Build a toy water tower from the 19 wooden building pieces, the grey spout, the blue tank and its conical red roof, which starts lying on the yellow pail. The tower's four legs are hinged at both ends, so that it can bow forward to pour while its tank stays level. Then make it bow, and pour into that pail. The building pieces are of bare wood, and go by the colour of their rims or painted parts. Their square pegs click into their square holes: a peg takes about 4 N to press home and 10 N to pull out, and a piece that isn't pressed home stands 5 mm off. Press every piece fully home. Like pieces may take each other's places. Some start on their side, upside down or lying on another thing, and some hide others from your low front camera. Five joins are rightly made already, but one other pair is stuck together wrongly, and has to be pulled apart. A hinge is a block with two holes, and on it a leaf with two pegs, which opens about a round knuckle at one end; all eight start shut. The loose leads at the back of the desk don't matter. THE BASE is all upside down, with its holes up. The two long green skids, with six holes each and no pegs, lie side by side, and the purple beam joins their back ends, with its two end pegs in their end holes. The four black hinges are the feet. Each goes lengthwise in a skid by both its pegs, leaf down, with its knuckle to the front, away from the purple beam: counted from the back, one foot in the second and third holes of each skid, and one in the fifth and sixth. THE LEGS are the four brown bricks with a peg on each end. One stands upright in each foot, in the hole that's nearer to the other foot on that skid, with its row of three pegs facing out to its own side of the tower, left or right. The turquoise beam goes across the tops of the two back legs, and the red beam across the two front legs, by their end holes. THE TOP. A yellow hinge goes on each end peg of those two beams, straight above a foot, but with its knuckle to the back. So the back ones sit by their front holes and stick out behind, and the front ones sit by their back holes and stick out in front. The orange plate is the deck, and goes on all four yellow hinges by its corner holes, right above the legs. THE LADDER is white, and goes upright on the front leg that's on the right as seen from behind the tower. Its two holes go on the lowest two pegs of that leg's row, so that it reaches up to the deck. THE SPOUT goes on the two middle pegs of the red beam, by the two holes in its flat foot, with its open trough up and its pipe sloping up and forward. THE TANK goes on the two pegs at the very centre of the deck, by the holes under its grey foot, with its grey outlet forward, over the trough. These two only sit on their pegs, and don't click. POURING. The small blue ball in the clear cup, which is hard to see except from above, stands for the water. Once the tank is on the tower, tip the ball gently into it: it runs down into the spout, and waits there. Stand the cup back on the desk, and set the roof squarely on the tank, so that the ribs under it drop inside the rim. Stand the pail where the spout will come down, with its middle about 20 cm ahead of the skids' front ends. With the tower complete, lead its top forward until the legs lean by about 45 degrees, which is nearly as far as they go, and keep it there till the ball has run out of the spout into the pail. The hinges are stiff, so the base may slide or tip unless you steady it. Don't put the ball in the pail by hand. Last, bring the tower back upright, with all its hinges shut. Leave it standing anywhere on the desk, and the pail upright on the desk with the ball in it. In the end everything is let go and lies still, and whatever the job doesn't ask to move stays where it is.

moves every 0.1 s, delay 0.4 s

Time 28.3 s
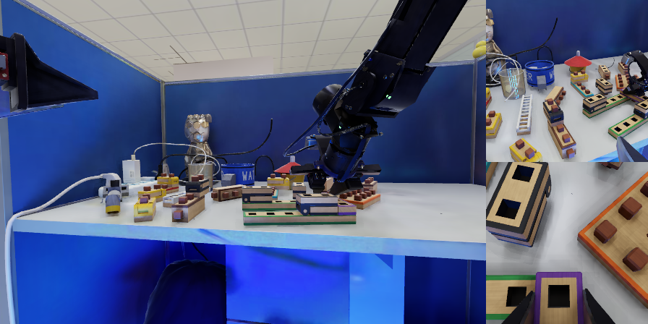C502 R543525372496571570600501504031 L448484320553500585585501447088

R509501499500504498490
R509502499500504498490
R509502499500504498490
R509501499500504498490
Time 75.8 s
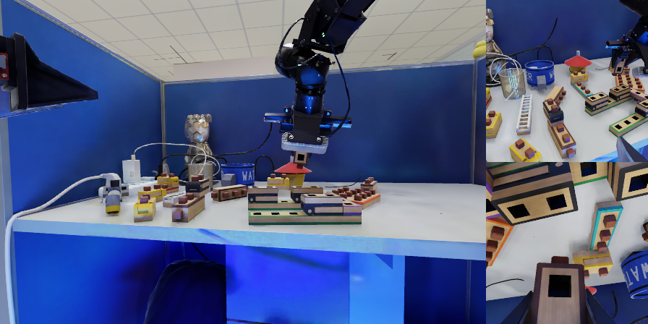C502 R532503376503584554402491519032 L448484320553500585585501447088

R498511495498494497490
R497510495498494497490
R498510495498494497490
R499507497498496498490
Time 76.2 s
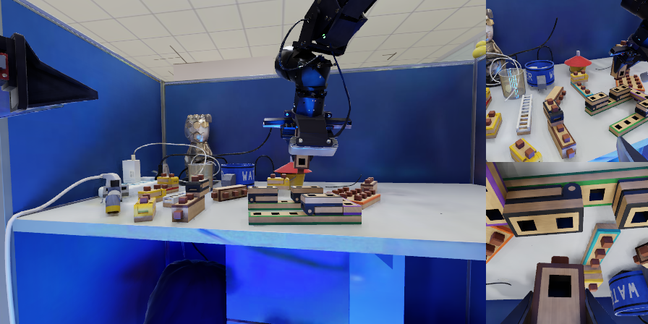C502 R531506374502586551400498508032 L448484320553500585585501447088

R499505498498498499490
R499504499
R500504499
R500504499
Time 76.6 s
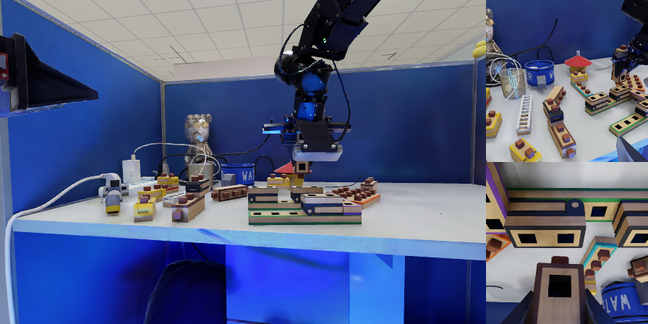C502 R531508372501586550400501501032 L448484320553500585585501447088

R500504499
R500504499
R500504499
R500504499
R500503499
R500502499
hold
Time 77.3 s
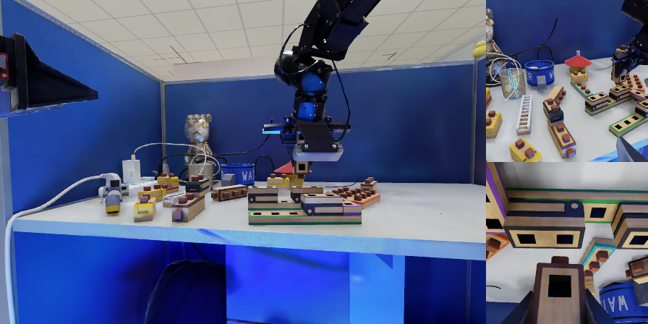C502 R530508372501586550400501500032 L448484320553500585585501447088

hold
hold
hold
hold
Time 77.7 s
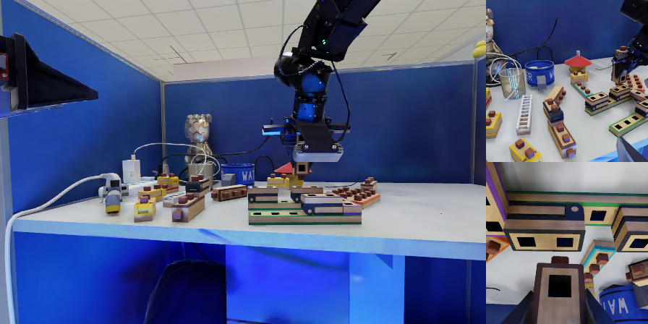C502 R530509372501587550400501499032 L448484320553500585585501447088

R499504499500499500490
R499507498500498500490
R498505499
R497504500501497500490
R497505501501497500490
R498505500
R498502501
hold
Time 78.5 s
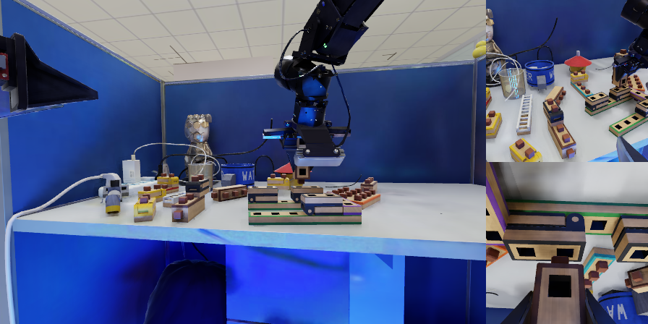C502 R530511371500587549400502497032 L448484320553500585585501447088

hold
hold
hold
hold
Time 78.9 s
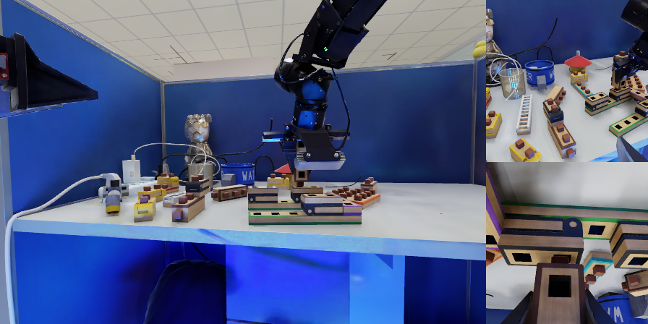C502 R530512371499587549400502496032 L448484320553500585585501447088

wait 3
R501500499500499499490
R501501499
R500501500
R500501500
R500502500
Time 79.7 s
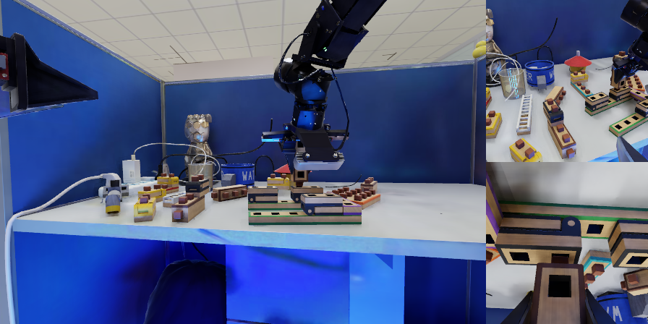C502 R529512371499587549400502495032 L448484320553500585585501447088

R501503500
R501503500
R501502499
hold
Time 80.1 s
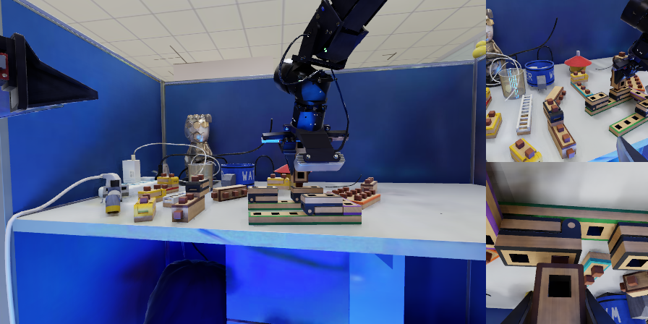C502 R529513371499587550400502494032 L448484320553500585585501447088

hold
hold
R501502500
R501504500
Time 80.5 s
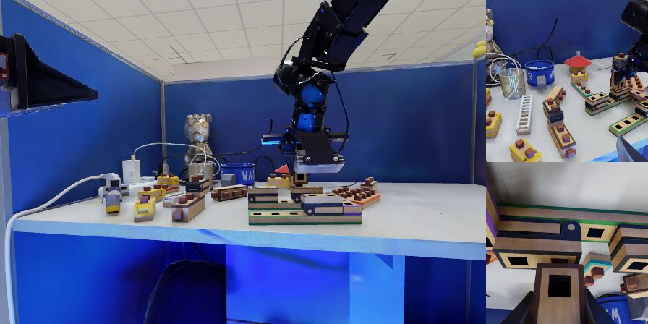C502 R529513372499587550400502494032 L448484320553500585585501447088

R501505499
R501506497498500500490
R502508496497500500490
R503510494496500499490
R502511494496500499490
R502512493496500499490
R505517490494500498490
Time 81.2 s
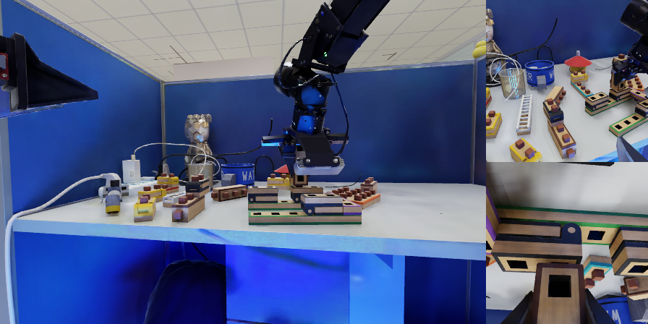C502 R529514372499587550400502494032 L448484320553500585585501447088

R507521486492500497490
R508524482490500496490
R509528478488500495490
R509527479488500496490
R509526480488500496490
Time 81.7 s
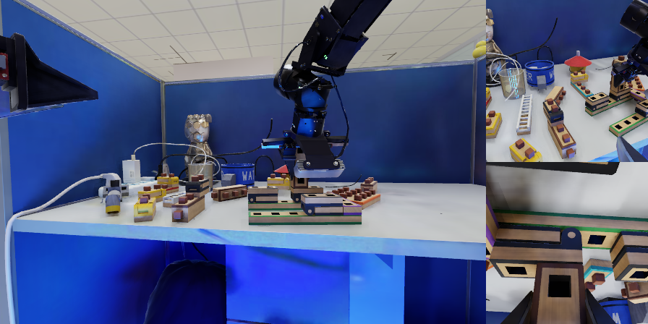C502 R529515371499587550400502494032 L448484320553500585585501447088

R506519486492500497490
R502511492495500499490
R501506496497500499490
R500502499499500500490
R501503498
R501504498
R501504498
R501504498
R501504498
R502504498
R501504498
R501503498
R501503498499500500514
R500503498499500500514
R500503499499500500510
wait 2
R500498501
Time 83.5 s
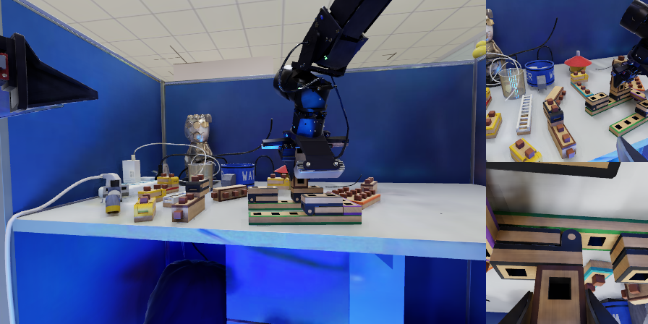C502 R529516371500587549400503494039 L448484320553500585585501447088

R500497501
R500498500
R500498500
R500498501
R500498501
R499498500
R499498500
R500498501
R500498501
R500498501
R500498500
R500498500
R500498501
R500498501
R500498500
R500498500
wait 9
R500492496
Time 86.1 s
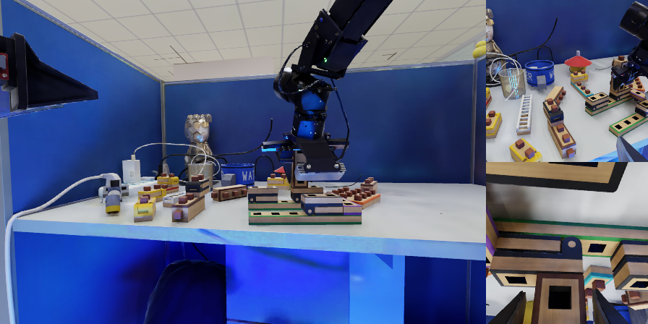C502 R529517371500587549400503494045 L448484320553500585585501447088

R500484491
R500473486
R500469483499500501500
R500475486
R501474488497503504500
R500471488496505507500
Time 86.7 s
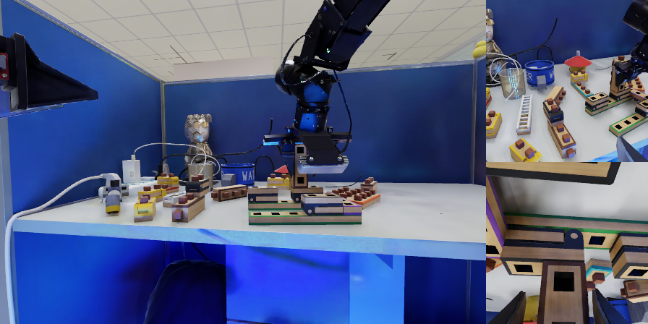C502 R530511368499587549400502494045 L448484320553500585585501447088

R500465488496507509500
R500477491496505506500
R501479490496507507500
R502473488496511510500
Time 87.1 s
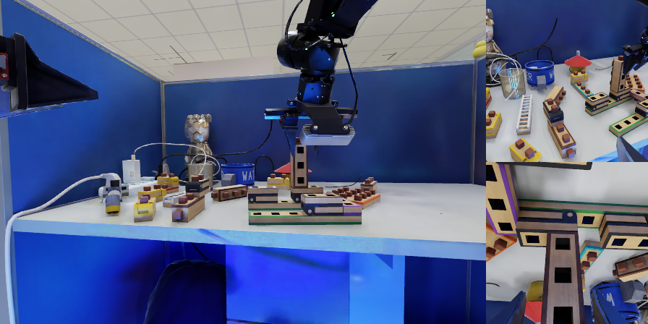C502 R529499364496588547400498496045 L448484320553500585585501447088

R501474490497511510500
R500477492498513510500
R499480492497515511500
R498481495498518513500
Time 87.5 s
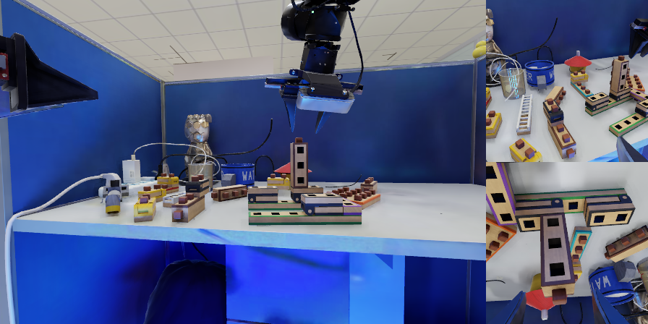C502 R529487360491589545401488505045 L448484320553500585585500447088

R497483497499519513500
R495489500499520512500
R494492503499520512500
R493495505499520512500
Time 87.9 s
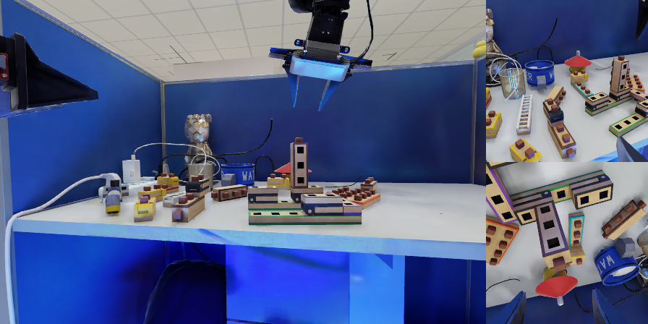C502 R529478358487588546406475523045 L448484320553500585585500447088

R493497507499520512500
R492500509500520511500
R490501510501521511500
R489502511501521512500
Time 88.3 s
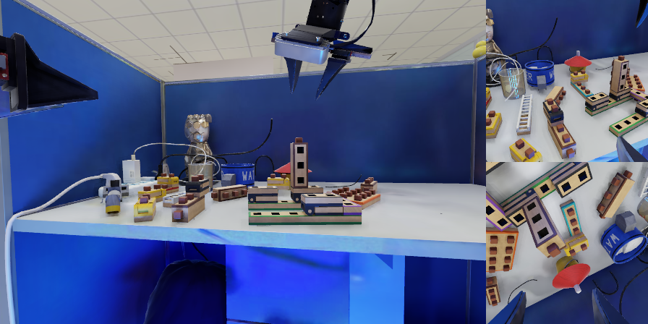C502 R528474358486586548417463542045 L448484320553500585585500447088

R489503512501521512500
R488504513502520512500
R487504512502520512500
R486506511502520513505
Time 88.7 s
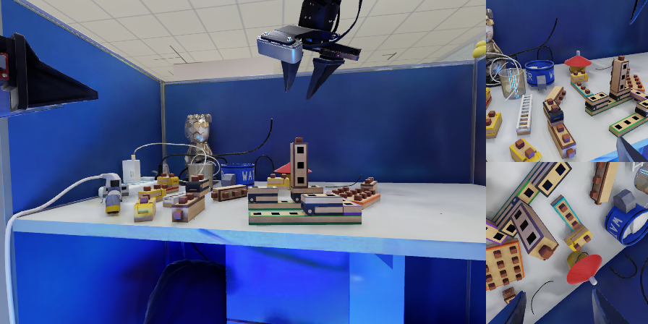C502 R525474360487585551436454561045 L448484320553500585585500447088

R486508511501521512505
R485509511501521513500
R484509511501520513500
R484509510502520513500
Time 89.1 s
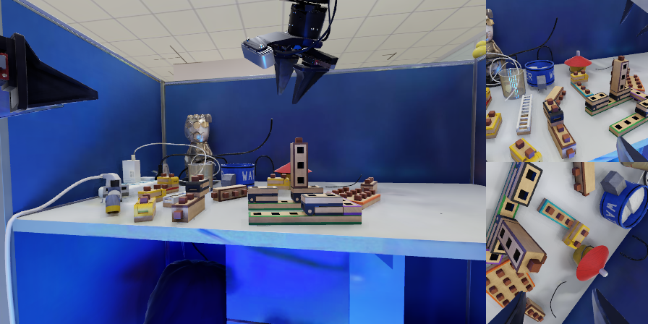C502 R520475364488582556462444574047 L448484320553500585585500447088

R483511509502520513500
R483511508503520513500
R483512508503520514500
R482512507503520514500
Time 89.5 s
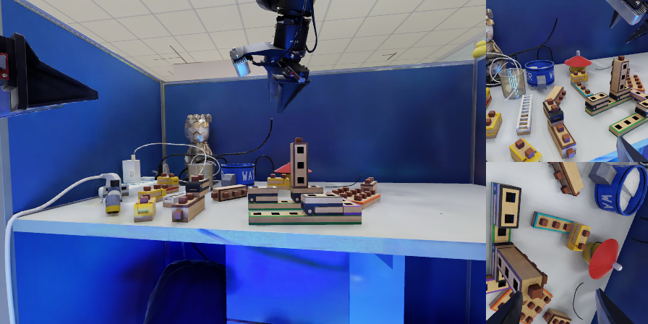C502 R515479367490580559489440580049 L448484320553500585585500447088

R481512506503520514500
R483511505502518513500 L497486498496500500500
R486510504502516511500 L495471495492499500500
R488509504503514510500 L495464493490499500500
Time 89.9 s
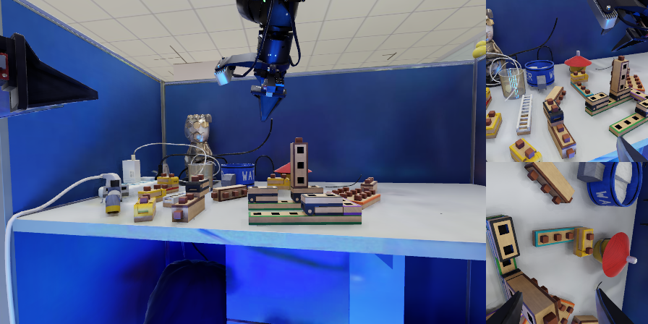C502 R508483368492577563518439577049 L448484320553500585585500447088

R486510503503515511500 L496469498485499501493
R484512503503516512500 L497472503481499501493
R487511502503513509500 L499480503485499501500
R486511501503513511500 L501481506484499501495
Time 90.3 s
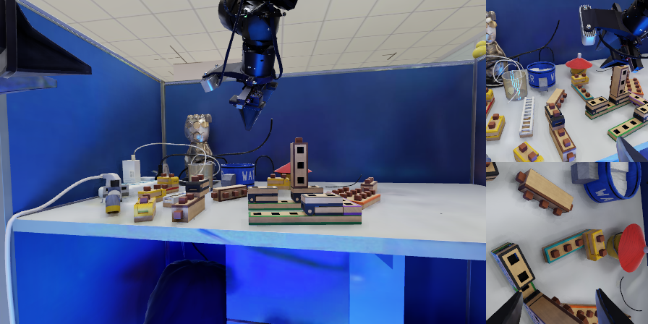C502 R503486369495576565537441572049 L446475319552503585585498448088

R484512500504516513500 L501477511480498502495
R488510501503512509500 L501484508486498501500
R487511499503513510500 L503489511486498502495
R484512499504515512500 L504486517482498503500
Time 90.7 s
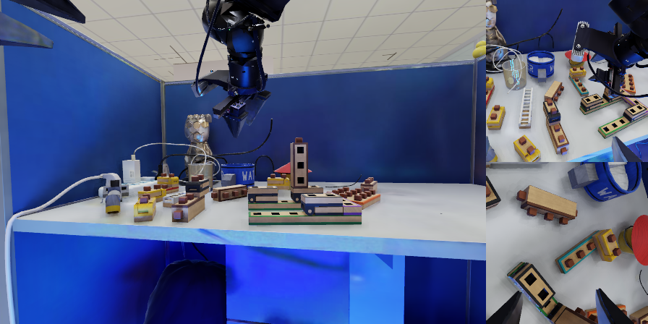C502 R498490369496573568557446562049 L446462320551522583586489450080

R480516496505518514500 L507483526480497504494
R479518494505518515500 L508489527478497504500
R481518494505518516500 L510497529478497505494
R481517494506518516500 L511502529479497506500
